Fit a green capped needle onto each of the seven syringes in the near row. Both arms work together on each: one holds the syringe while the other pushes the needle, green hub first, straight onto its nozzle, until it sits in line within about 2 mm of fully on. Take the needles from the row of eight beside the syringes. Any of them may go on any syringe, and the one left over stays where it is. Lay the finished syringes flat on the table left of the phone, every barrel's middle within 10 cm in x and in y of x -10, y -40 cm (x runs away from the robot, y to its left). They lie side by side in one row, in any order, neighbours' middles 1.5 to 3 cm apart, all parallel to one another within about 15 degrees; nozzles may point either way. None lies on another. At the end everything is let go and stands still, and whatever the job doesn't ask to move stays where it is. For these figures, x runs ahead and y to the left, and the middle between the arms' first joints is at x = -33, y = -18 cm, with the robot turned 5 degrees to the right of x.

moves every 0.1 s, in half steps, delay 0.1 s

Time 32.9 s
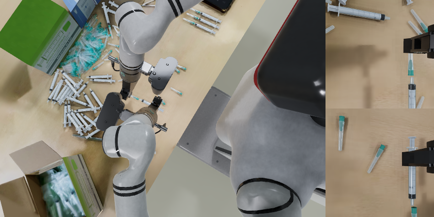C585 R477678279483595475457469415004e536587325 L498678270514595528544469585008e490608195

R514500492
R509500495e499490510
R506500494e496488505
hold
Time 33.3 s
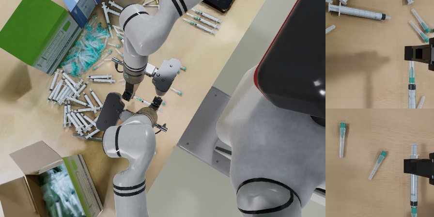C585 R478678278483595474457469415004e536587327 L498678269514595527544469585008e490608195

hold
hold
hold
L499498503500500500514
R499498498 L498498501500500500510
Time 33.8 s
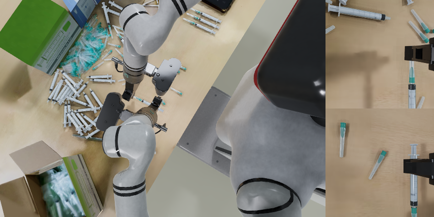C585 R478678278482595474457469415004e536586327 L498678270514595528544469585010e490608195

L499492498500500500507
R499502505 L500486493
R510502520 L496468481
R522502536 L491454473
